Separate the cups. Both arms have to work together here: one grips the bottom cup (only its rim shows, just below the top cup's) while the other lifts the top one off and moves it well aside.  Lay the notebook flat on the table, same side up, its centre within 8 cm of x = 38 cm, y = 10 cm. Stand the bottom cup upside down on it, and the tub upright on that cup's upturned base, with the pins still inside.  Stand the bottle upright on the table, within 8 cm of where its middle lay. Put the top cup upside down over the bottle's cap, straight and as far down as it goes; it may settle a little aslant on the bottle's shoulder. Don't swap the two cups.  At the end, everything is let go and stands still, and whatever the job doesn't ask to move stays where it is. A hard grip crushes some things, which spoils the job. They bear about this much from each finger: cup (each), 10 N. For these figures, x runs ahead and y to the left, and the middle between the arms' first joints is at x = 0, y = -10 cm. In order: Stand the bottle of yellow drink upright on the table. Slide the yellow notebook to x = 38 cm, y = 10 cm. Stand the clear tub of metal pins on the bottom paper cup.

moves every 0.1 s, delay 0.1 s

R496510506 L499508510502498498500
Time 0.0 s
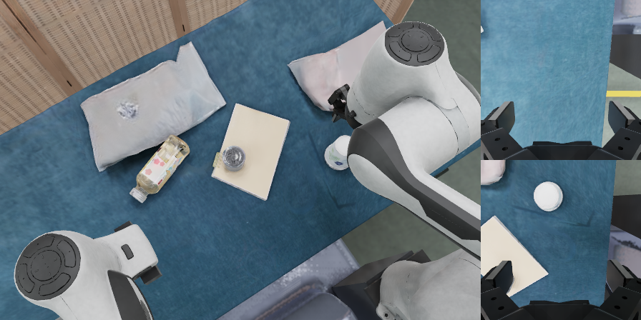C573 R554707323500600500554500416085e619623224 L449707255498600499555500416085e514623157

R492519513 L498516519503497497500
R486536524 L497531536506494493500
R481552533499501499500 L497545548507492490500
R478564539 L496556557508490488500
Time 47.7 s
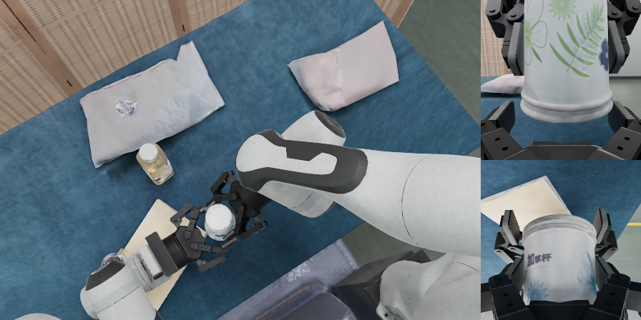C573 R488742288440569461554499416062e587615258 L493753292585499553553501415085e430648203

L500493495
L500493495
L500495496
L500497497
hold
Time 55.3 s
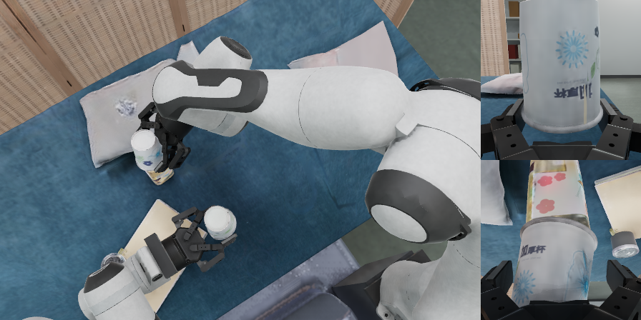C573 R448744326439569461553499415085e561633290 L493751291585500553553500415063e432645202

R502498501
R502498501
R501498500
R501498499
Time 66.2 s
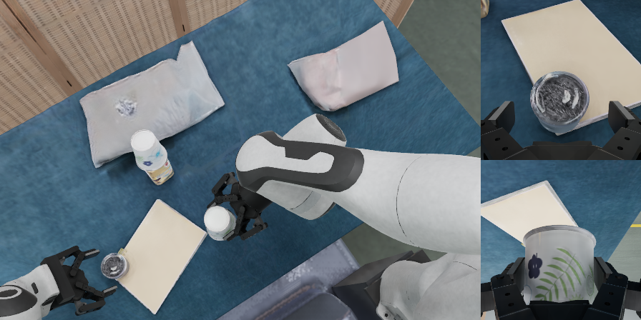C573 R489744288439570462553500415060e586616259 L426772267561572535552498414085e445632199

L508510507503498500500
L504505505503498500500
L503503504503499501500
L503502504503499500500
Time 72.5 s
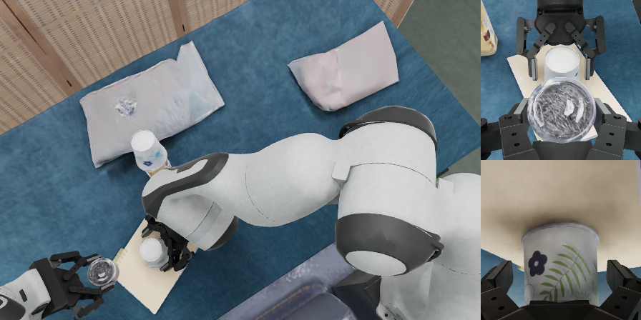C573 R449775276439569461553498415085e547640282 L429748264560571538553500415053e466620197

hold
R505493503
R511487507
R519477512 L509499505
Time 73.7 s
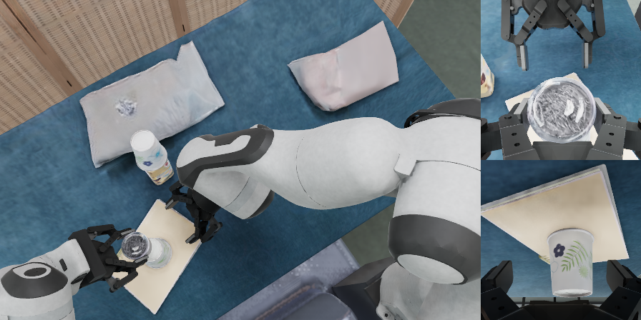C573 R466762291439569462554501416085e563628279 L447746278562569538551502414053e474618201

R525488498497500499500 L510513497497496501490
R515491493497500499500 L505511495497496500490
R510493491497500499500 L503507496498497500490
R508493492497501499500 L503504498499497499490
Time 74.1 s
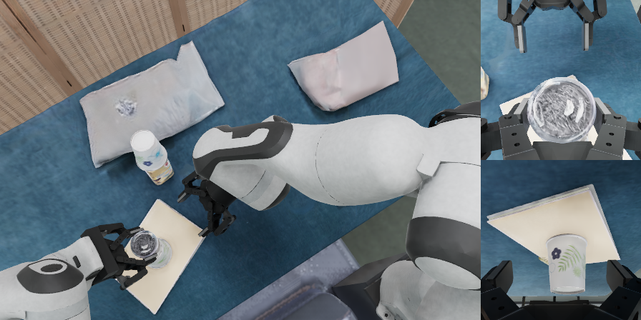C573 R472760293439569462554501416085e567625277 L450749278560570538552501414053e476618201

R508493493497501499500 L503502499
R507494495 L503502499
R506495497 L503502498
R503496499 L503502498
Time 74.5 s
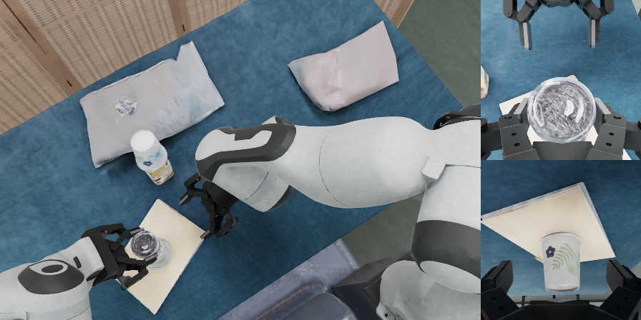C573 R473759292440569460554498416085e568624276 L450749278560570538552501415053e475618201

R501498500 L502501498
hold
hold
R499502500
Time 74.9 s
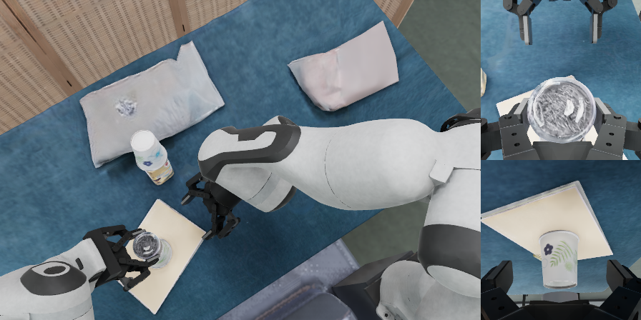C573 R474757292439569460553498415085e569623275 L451750277560570538553501415053e475618201

R499502500
R499502500
R499502501
R499502501
R499502501
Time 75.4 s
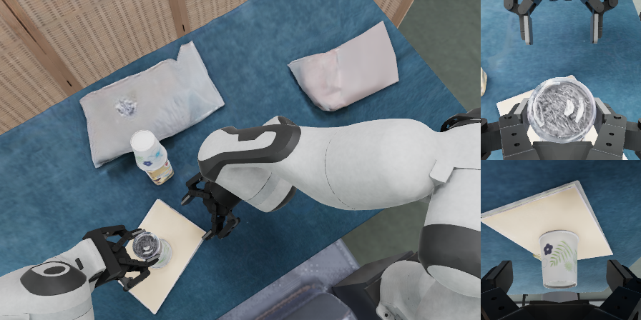C573 R474757291439569460553498415085e569623275 L451750277560570539554500416053e475618201

R499502501
R499502500
R499502500 L500502500
R499502501 L500506499
R498501501 L500509499
R498500501 L500511499
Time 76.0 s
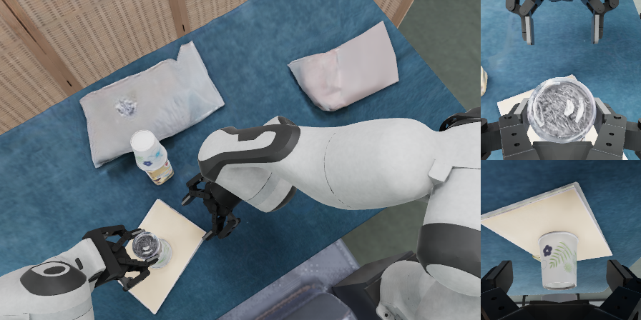C573 R474758291440569460553498415085e569623276 L451750277560570539554500416053e476618201

R498500501 L501510500
R498499501 L501509501
R498500501 L501508502500501500531
L501507502500501500531
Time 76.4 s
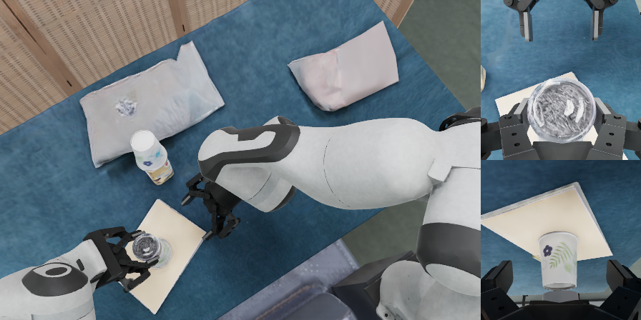C573 R474758291440569460553498415085e569623276 L451751277559571538554500416053e475618201

L501507502500501499531
L501507502500501499522
L500507501500501499513
L500506502500501500505
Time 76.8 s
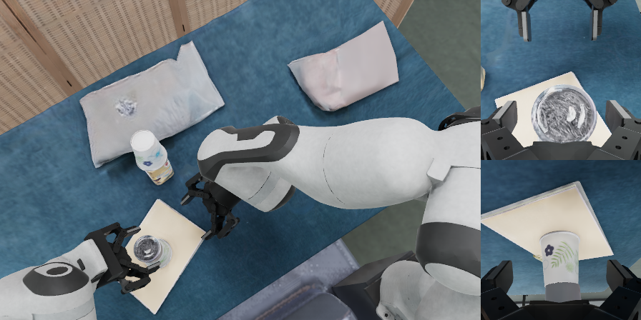C573 R474758292439569460553498415085e569624276 L451751277559571538554500416082e475618201

L500504502
L499501502
hold
hold
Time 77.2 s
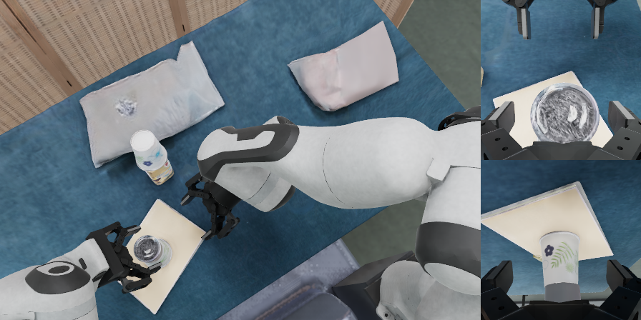C573 R474758291439569460553498415085e569624276 L451753277560571538554499416084e473619202

L499499499
L499500498
L500500497
L495494494
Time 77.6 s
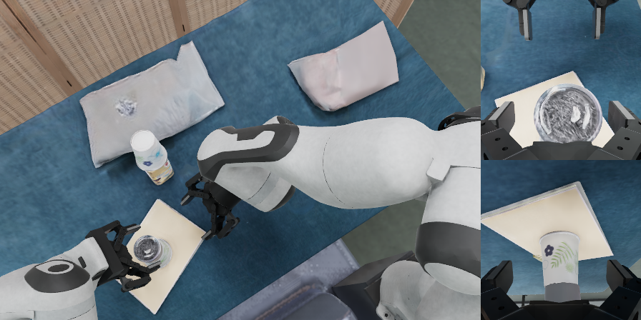C573 R474758291439569460553498416085e569624276 L451753278560571538554500416084e473619202

L489488491
L483478487
L479469484
L474460480
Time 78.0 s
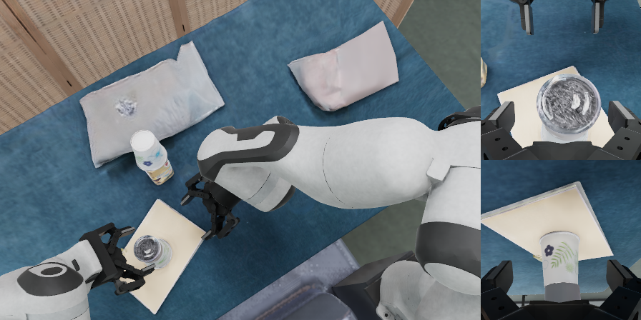C573 R474758291439569460553498416085e569624276 L447750276559571538553501415084e474618201

L471454477
L474455477
L478459479
L489471486498499498500
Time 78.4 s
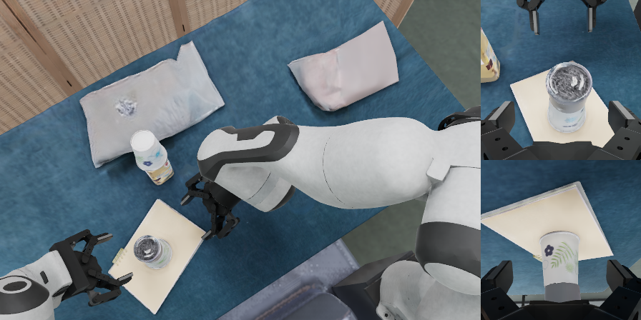C573 R474758291439569460553498416085e569624276 L437740270559571538552503415084e477617198

L498481492498499498500
L504488495498499497500
L506491496498499497500
L506492496498498497500
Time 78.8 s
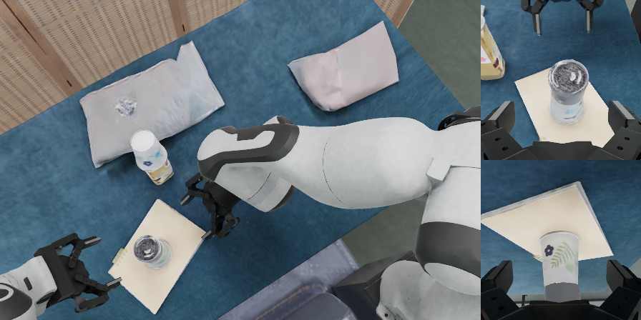C573 R474758291439569460553498416085e569624276 L435737269559571539552503415084e479617197

L505492496498498498500
L503493497
L502494497
L502497498
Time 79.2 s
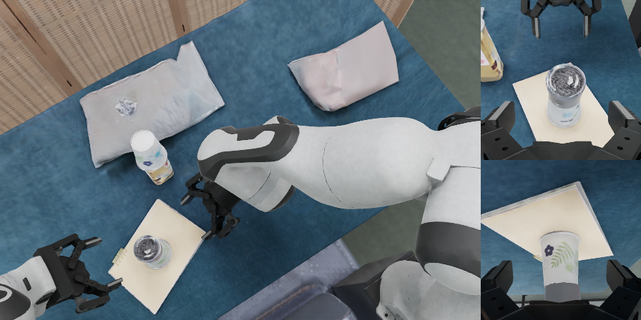C573 R474758291439569460553498416085e569624276 L436735268560570538553501415084e480617197

L502499499
L503502499
L503503499
L501502500
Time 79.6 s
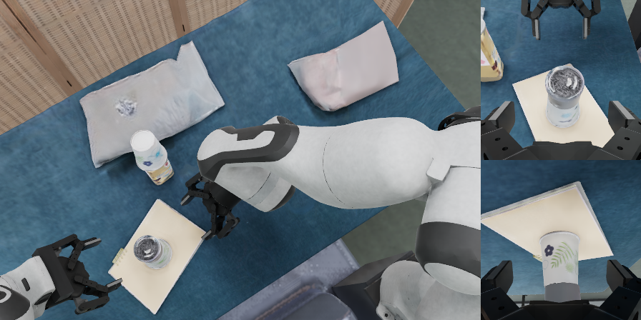C573 R474758291439569460553498416085e569624276 L436735268560571538554500416084e481616197

L500502500
hold
hold
hold
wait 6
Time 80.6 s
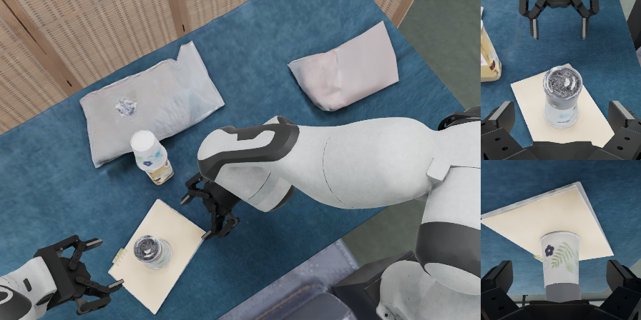C573 R474758292439569460553498415085e569624276 L436735268560571538554500416084e481616197

hold
hold
hold
hold
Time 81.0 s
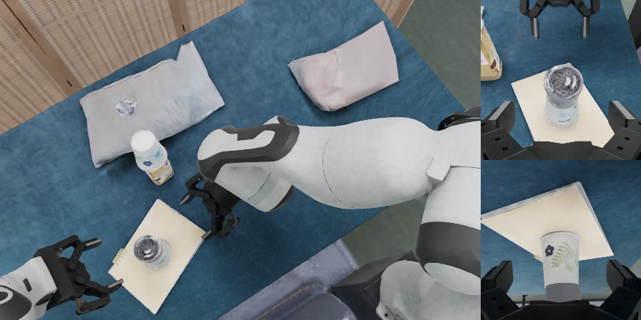C573 R474758292439569460553498415085e569624276 L436735268559571538554500416084e481616197

hold
hold
hold
hold
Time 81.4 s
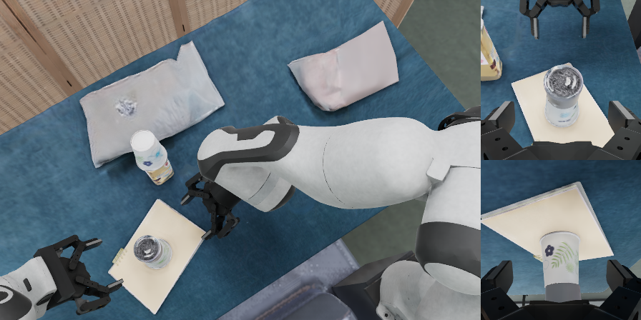C573 R474758292439569460553498415085e569624276 L436735268559571538554500416084e481616197

done
